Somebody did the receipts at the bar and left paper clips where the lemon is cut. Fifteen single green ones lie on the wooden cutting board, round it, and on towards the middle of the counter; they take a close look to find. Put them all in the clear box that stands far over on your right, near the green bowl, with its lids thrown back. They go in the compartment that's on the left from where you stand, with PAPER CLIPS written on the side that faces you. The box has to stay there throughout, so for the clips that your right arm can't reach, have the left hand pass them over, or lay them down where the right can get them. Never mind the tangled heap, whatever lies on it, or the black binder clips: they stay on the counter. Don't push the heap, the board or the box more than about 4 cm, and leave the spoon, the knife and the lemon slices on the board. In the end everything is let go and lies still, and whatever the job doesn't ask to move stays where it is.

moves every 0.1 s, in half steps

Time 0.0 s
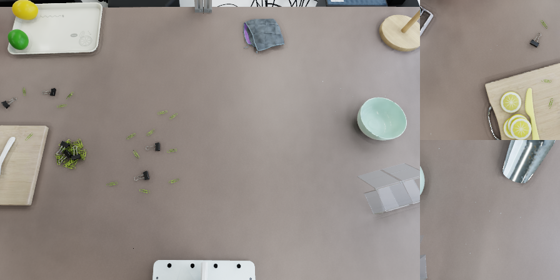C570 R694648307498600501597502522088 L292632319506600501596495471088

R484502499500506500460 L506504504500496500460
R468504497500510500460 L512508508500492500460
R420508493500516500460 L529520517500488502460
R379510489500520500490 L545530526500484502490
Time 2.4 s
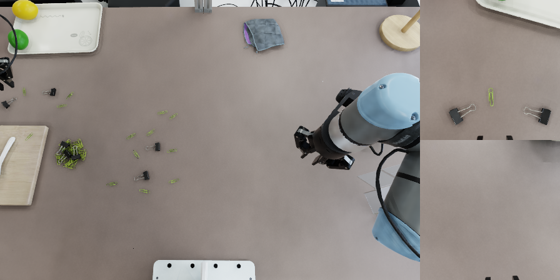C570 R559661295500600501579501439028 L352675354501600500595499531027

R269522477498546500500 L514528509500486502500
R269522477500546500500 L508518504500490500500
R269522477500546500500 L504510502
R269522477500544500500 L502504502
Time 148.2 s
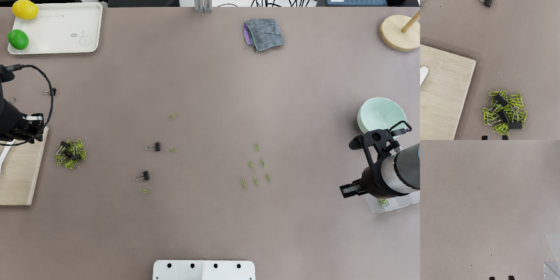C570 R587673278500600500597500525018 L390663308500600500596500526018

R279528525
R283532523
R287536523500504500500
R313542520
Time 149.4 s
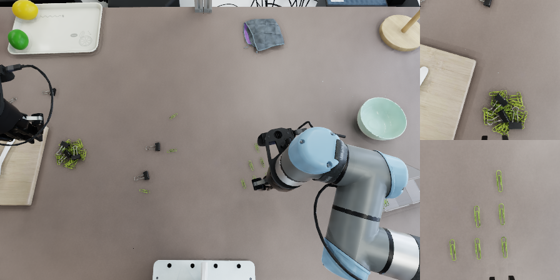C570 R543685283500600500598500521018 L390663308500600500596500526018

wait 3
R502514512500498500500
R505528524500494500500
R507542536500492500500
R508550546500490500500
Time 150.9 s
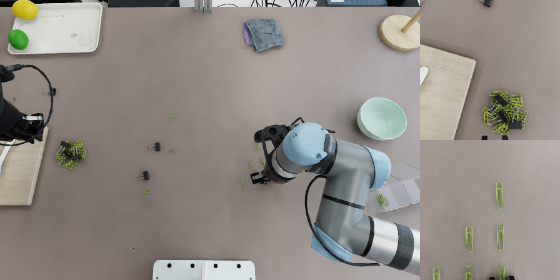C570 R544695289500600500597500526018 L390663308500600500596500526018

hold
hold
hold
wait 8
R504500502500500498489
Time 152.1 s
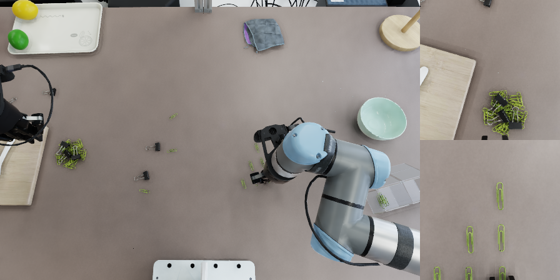C570 R543695289500600500597500526018 L390663308500600500596500526018

R504500502500500498489
R504502502500500498489
R504502502
R504484502
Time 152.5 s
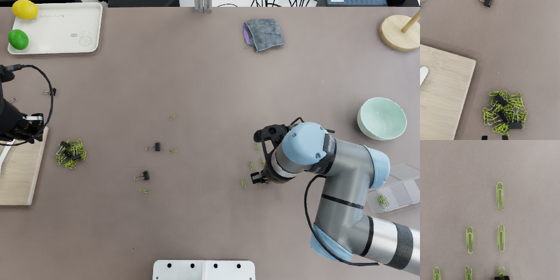C570 R543695289500600500597500526007 L390663308500600500596500526018

R502466500
R522426497
R540390494
R591382482
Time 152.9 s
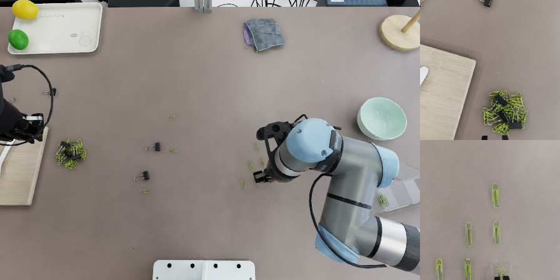C570 R545689289501600500597499526007 L390663308500600500596500526018

R637384474
R679406465
R706428458
R722444455
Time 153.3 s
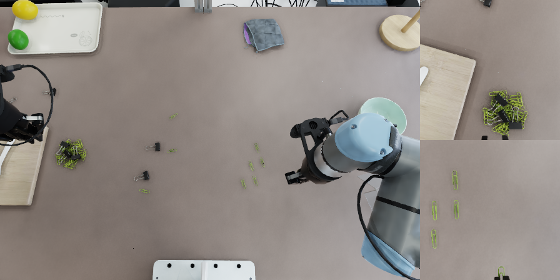C570 R565677285501600500597499526007 L390663308500600500596500526018

R728454453
R732460453
R732462451
R730468451
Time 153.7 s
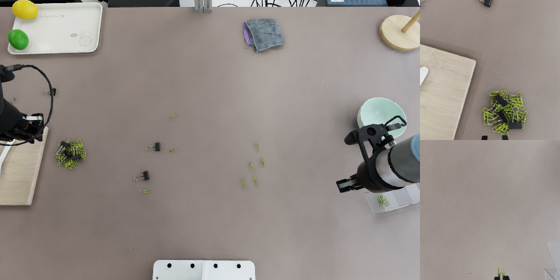C570 R593673279501600500597499526007 L390663308500600500596500526018

R728472451
R700502458
R675532463
R623572473
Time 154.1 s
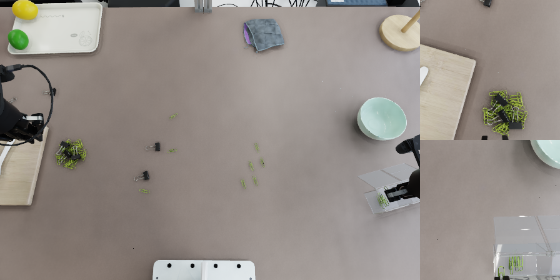C570 R617673274500600500597500526007 L390663308500600500596500526018

R581604483
R548600488
R526590493
R512560498
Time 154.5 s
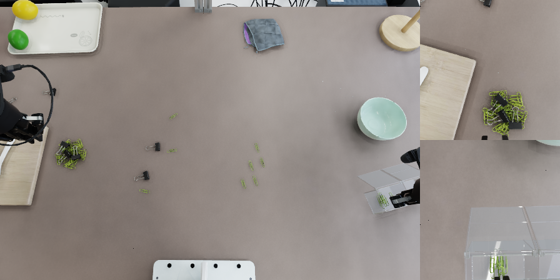C570 R624683273501600500597499526007 L390663308500600500596500526018

R504538498
R502520500
R500508500
hold
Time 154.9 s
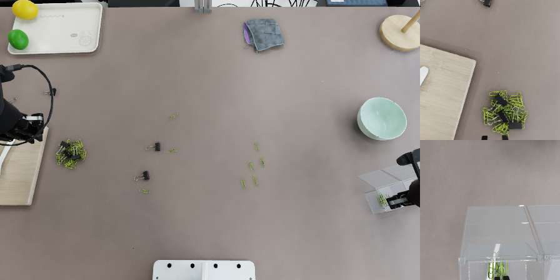C570 R625688273501600500597499526007 L390663308500600500596500526018

hold
hold
hold
R500498500500498500511
R500498500500498500511
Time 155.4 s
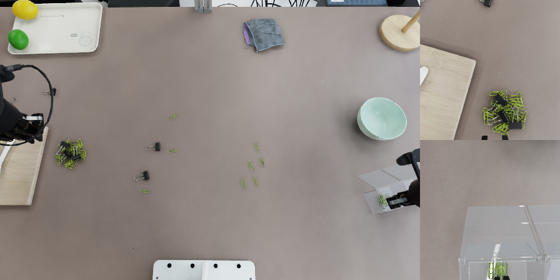C570 R625688273501600500597499526007 L390663308500600500596500526018

R500482500500498500511
R500466500500500500511
R498430500
R496398502
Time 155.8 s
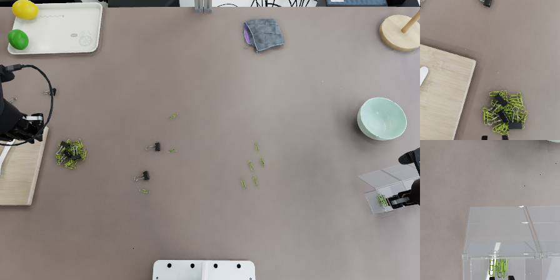C570 R625684273501600500596500526018 L390663308500600500596500526018

R460394512
R427400521
R377432535
R338462547
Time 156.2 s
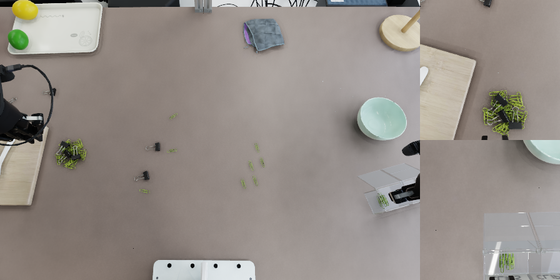C570 R617673275501600500597499526018 L390663308500600500596500526018

R308488554
R292506558
R282516559
R280522561
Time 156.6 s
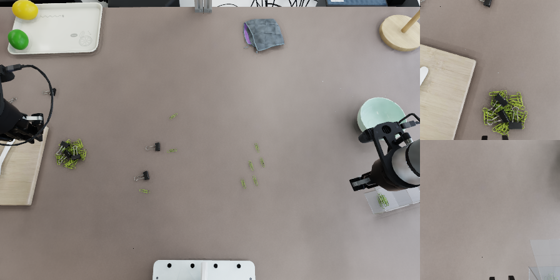C570 R593673282500600500597500526018 L390663308500600500596500526018

R280526561
R278528561
R282532559500502500500
R284536559
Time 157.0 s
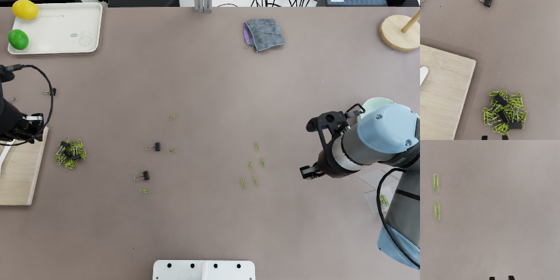C570 R570676289500600500597500526018 L390663308500600500596500526018

R310542552
R334550545
R379550533
R417548521
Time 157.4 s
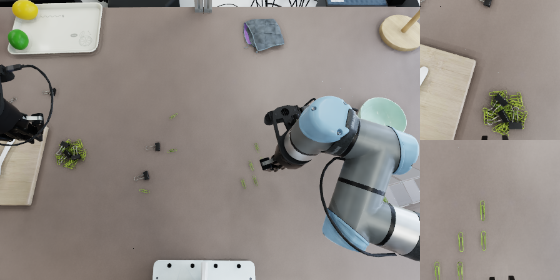C570 R546682295500600500597500526018 L390663308500600500596500526018

R450536512
R474524507
R486514503
R494508500
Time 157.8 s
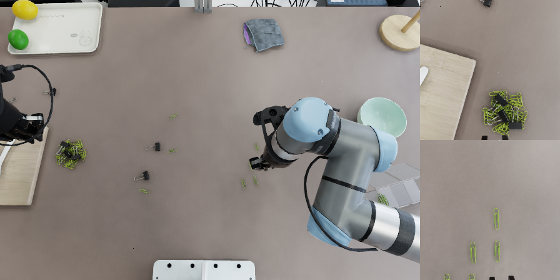C570 R542685296500600500597500525018 L390663308500600500596500526018

R498504500
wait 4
R498514508
R497528516
R493542524
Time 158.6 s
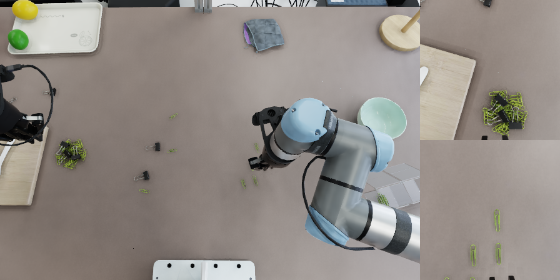C570 R541687297500600500597500525018 L390663308500600500596500526018

R493552530
R495550526
R497544522
R499534514
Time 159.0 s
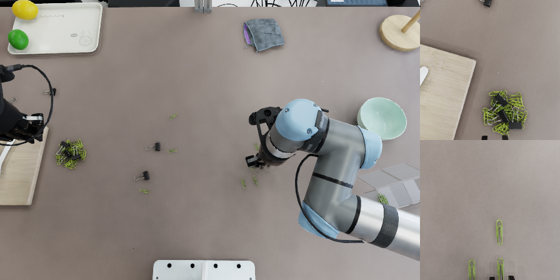C570 R541693300500600500597500525018 L390663308500600500596500526018

R498524510
R500516506
R500510504
R500506502
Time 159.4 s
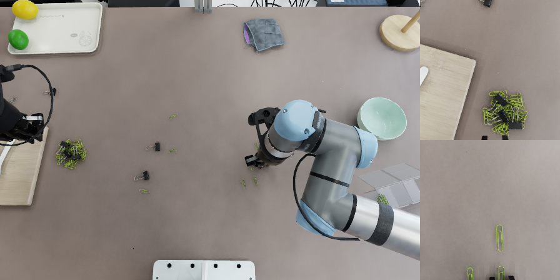C570 R540695301500600500597500525018 L390663308500600500596500526018

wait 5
R504502500
R504502500
R504502500
R504502500
R504502500
R504502500
R504502500
R504502500500502500489
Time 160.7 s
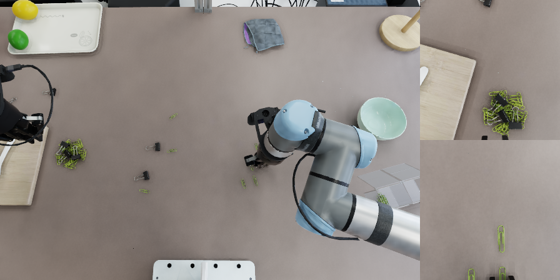C570 R540695301500600500597500525018 L390663308500600500596500526018

R504502500500502500489
R504502500500502500489
R504502500
R504486500
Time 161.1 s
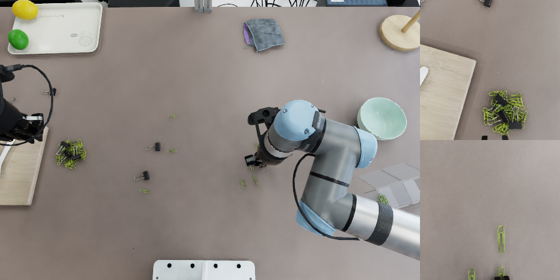C570 R540695301500600500597500525007 L390663308500600500596500526018

R504468500
R520430495
R532396491
R579386477
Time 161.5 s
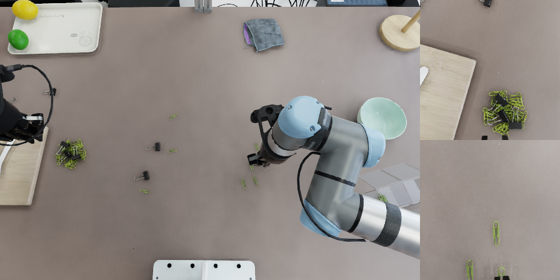C570 R542689300500600500597500524007 L390663308500600500596500526018

R621386463
R660406449
R688426440
R704444436500498500500
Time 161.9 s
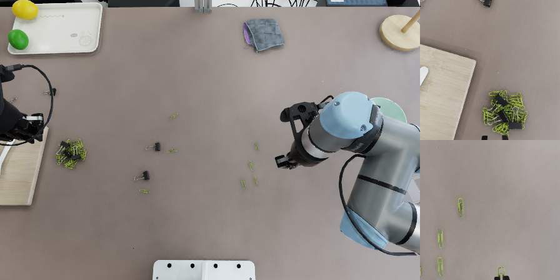C570 R559678295500600500597500524007 L390663308500600500596500526018

R709456433
R713462431
R715464431
R715466429
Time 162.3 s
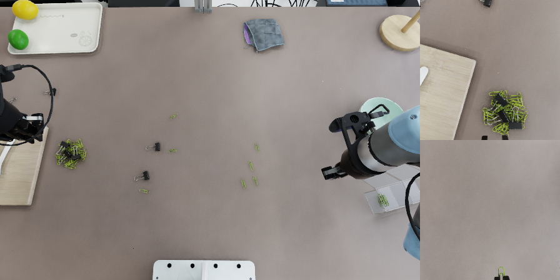C570 R585674287500600500597500525007 L390663308500600500596500526018

R715466429
R711474429
R709480431
R680512441500498500500
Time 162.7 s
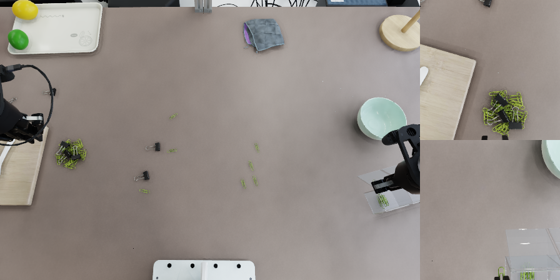C570 R611671278500600500597500525007 L390663308500600500596500526018

R652542450
R605578466
R567604477
R537598486
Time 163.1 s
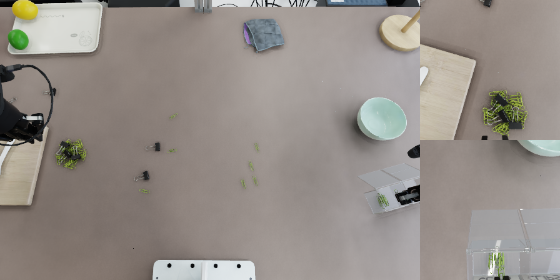C570 R625679274500600500597500526007 L390663308500600500596500526018

R520584493
R506556498
R502534500
R500518500
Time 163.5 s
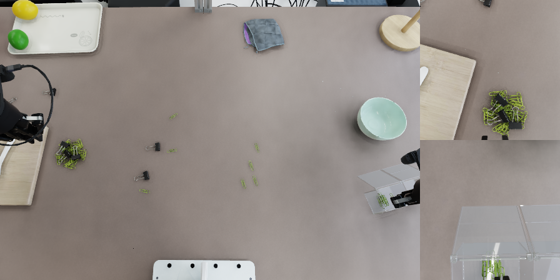C570 R627687273501600500597499526007 L390663308500600500596500526018

R498508500
R498504500
hold
hold
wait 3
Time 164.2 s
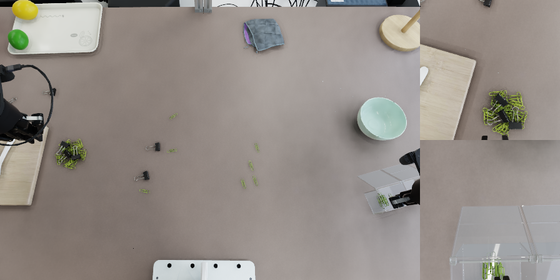C570 R627688273500600500597500526007 L390663308500600500596500526018

R500498500500500500511
R500496500500500500511
R500480500500500500511
R500464500500500500511
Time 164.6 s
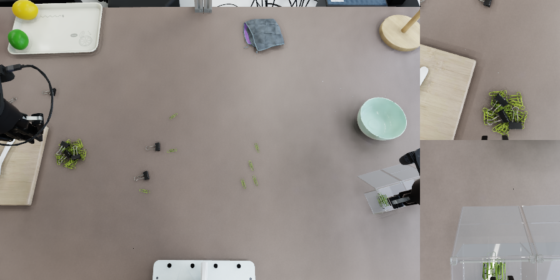C570 R627687273500600500597500526017 L390663308500600500596500526018

R496426500
R494394500
R452392506
R414400509
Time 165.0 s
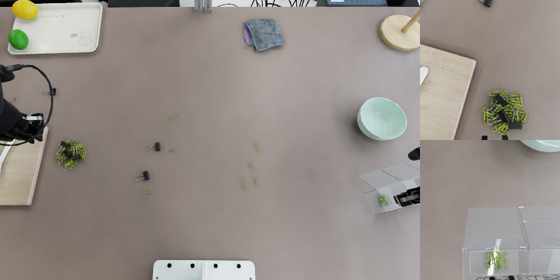C570 R625677273500600500597500526018 L390663308500600500596500526018

R362434514
R321464517
R293492520
R275508521
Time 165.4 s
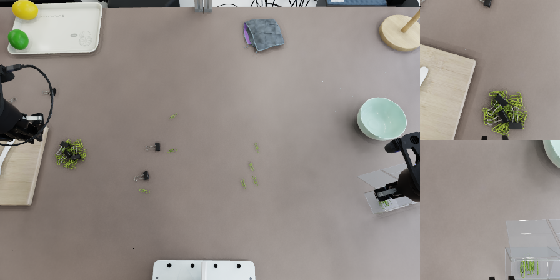C570 R606672276501600500597500526018 L390663308500600500596500526018

R267516521
R263520522
R263524520
R265526520
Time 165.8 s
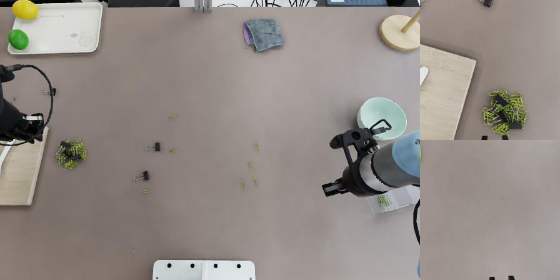C570 R577674279500600500597500526018 L390663308500600500596500526018

R267530520
R269534521
R293542518
R316548515
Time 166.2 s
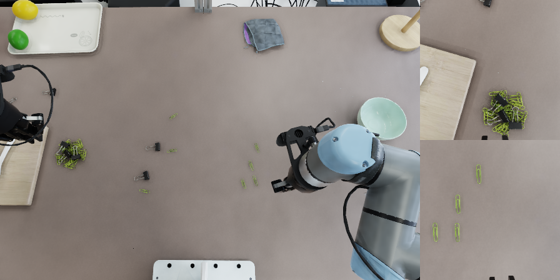C570 R553678281500600500597500526018 L390663308500600500596500526018

R366550511
R408550508
R446538504
R470524501
